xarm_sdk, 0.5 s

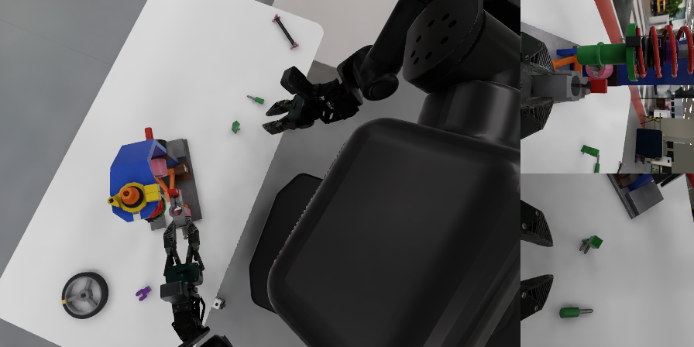R 263 -286 60, 65 19 -74, 7 -98 -19, 36. L 364 73 104, 52 -80 -29, -84 -54 -2, 26. Camera 161 16 958, 7 -16 -98, -93 -38 0
right.set_servo_cartesian([262.6, -286.5, 60.2, -165.3, -40.1, -5.8])
right.set_gripper_position(318)
left.set_servo_cartesian([363.9, 72.6, 103.6, -176.8, -73.3, -60.5])
left.set_gripper_position(232)

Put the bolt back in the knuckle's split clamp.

right.set_servo_cartesian([270.0, -332.3, 51.8, -174.2, -41.9, -5.2])
right.set_gripper_position(312)
left.set_servo_cartesian([363.9, 72.7, 103.7, -176.5, -73.3, -60.8])
left.set_gripper_position(0)
